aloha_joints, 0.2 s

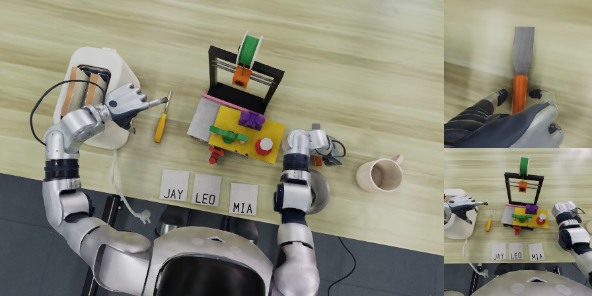R joints -52 -8 -5 60 -76 74 35, 317 -246 13, 1 24 -97, 18 -96 -24, 29, tips -4 75 134, -2 117 133, -11 81 86, -26 81 86, -39 85 77. L joints -17 58 5 19 28 -55 -36, 296 222 144, -1 -24 -97, 79 -60 14, 91, tips -8 43 135, -11 156 125, 12 82 88, 27 82 88, 40 86 80. Camera 132 14 819, 17 1 -98, 19 -98 2
[-0.299, 1.011, 0.086, 0.337, 0.491, -0.968, -0.623, 1.00, -0.008, 0.043, 0.135, -0.011, 0.156, 0.125, 0.012, 0.082, 0.088, 0.027, 0.082, 0.088, 0.040, 0.086, 0.080, -0.905, -0.132, -0.094, 1.042, -1.334, 1.291, 0.616, 0.31, -0.004, 0.075, 0.134, -0.002, 0.117, 0.133, -0.011, 0.081, 0.086, -0.026, 0.081, 0.086, -0.039, 0.085, 0.077]

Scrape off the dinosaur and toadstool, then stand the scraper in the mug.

[-0.299, 1.011, 0.086, 0.337, 0.491, -0.968, -0.623, 1.00, -0.008, 0.043, 0.135, -0.011, 0.156, 0.125, 0.012, 0.082, 0.088, 0.027, 0.082, 0.088, 0.040, 0.086, 0.080, -0.823, -0.202, 0.149, 0.843, -1.515, 1.326, 1.009, 0.36, -0.004, 0.076, 0.134, -0.002, 0.118, 0.133, -0.011, 0.081, 0.086, -0.026, 0.081, 0.086, -0.039, 0.085, 0.077]
